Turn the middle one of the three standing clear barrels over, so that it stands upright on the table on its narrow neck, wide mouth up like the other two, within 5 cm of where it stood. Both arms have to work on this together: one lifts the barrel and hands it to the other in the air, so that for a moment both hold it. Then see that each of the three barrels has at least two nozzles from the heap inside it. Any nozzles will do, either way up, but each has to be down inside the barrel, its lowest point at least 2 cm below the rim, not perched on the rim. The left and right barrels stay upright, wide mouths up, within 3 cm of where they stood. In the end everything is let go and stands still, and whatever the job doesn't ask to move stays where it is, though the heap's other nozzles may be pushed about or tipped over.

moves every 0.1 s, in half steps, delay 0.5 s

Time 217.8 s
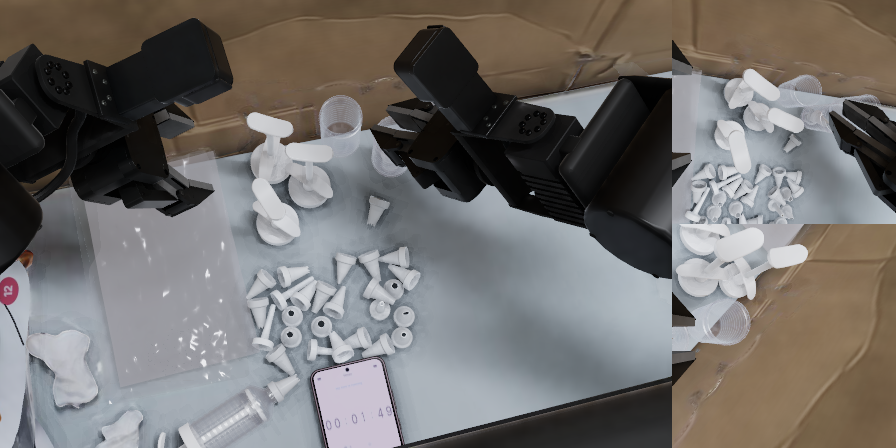C577 R515702322446574541561500580017e607650249 L472684308540591513530500405053e406617234

R503468464500498500500
R505488440
R506504428498496500500
R506514426498496500508
R508522428500496500508
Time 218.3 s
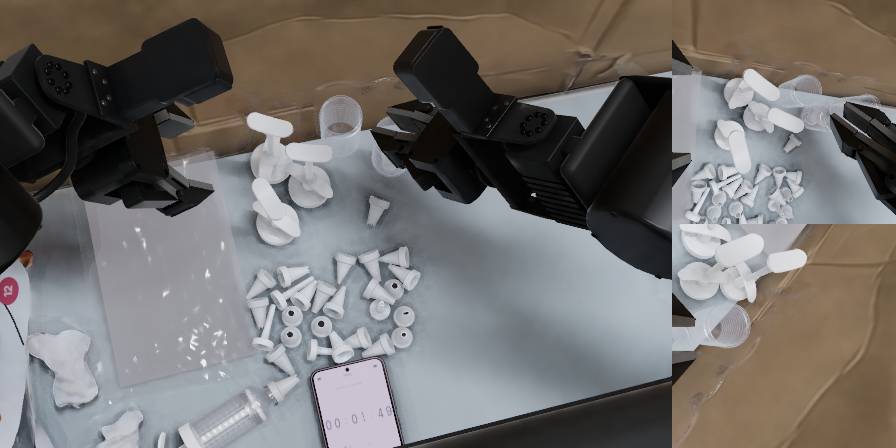C577 R515700321446574541560500580017e607650248 L472684308540591513530500405053e406617234

R506528424498494500506
R506534424
R506536428498496500500
R506538426498494500500
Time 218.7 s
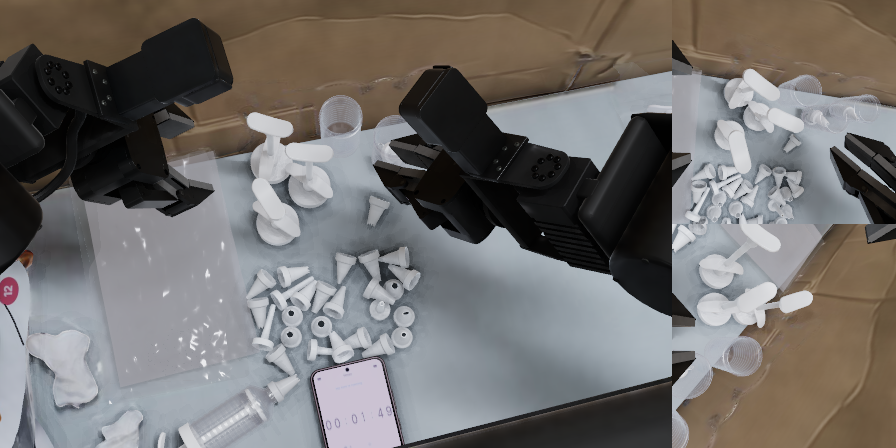C577 R516697309446574540559500581019e611650241 L472684308540591513530500405053e406617234

R506540436
R504540448
R504536458498498498500
R504530468
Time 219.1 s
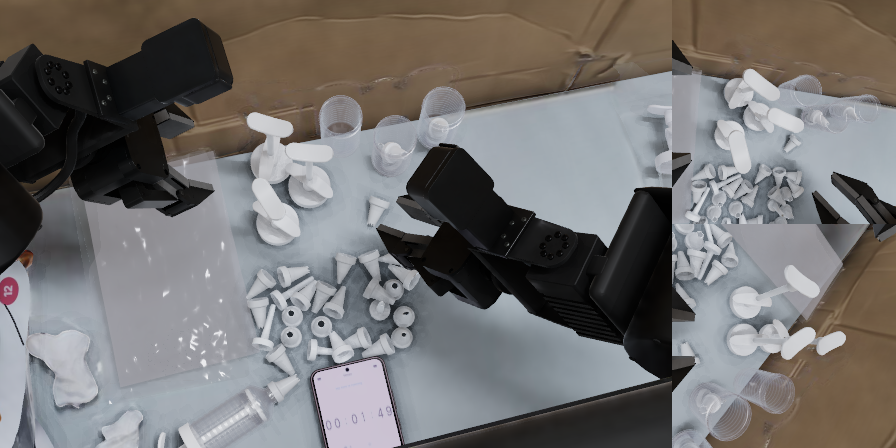C577 R517702297444574539557500582025e616649234 L472684308540591513530500405053e406617234

R503524474
R503514484
R503514493
R502516498
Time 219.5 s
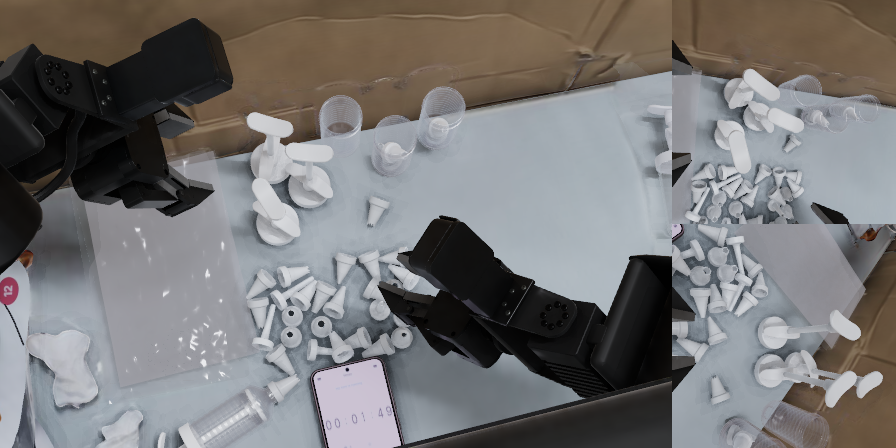C577 R517709285444574537555500584025e620647228 L472684308540591513530500405053e406617234

R503520496
R501516496
R501516496
R499516496
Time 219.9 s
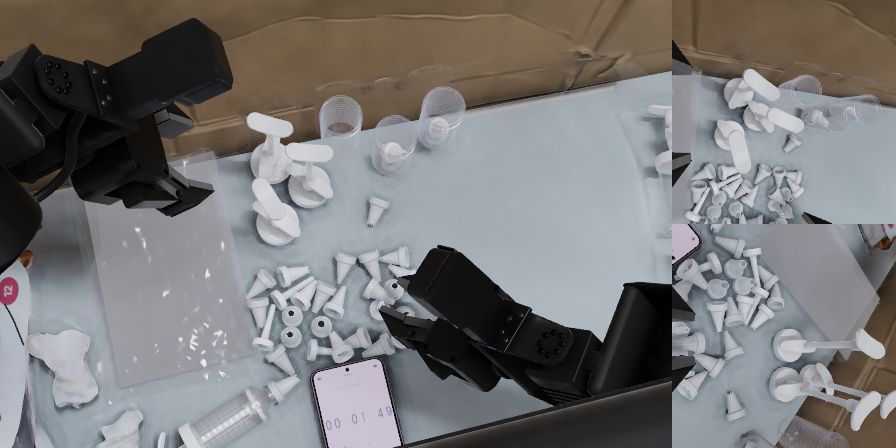C577 R517712282444574537554500584025e620647226 L472684308540591513530500405053e406617234

R499512496
R496506497
hold
hold
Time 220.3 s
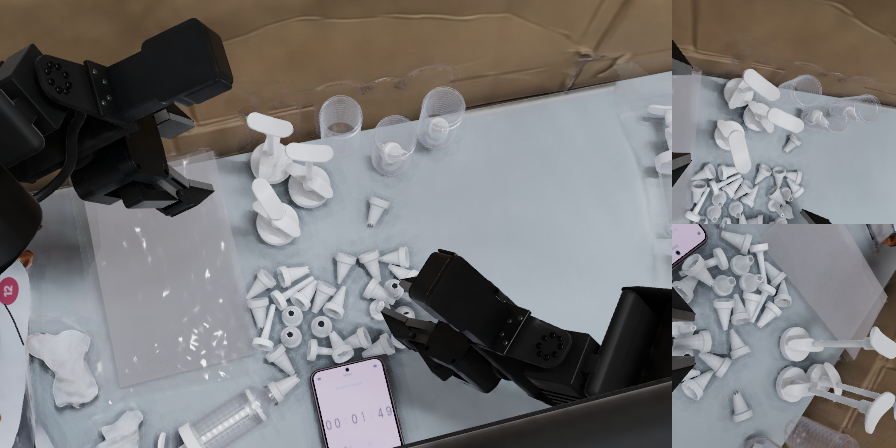C577 R518715282444574537554499584025e620647226 L472684308540591513530500405053e406617234

hold
hold
R498512500500498502494
R500524502500498502494
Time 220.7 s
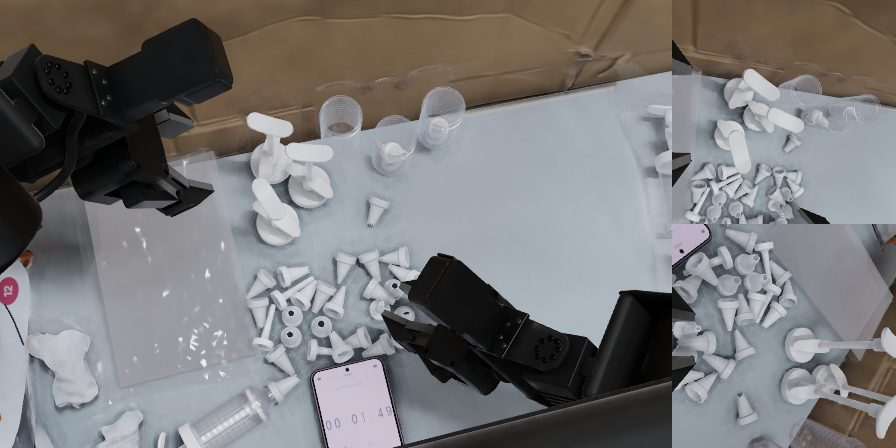C577 R518717282444574537554499584025e620647226 L472684308540591513530500405053e406617234

R504532501
R502532500
R500518500498500500494
R500506500500500500494
R500500502500500500490
R500500500500500500491
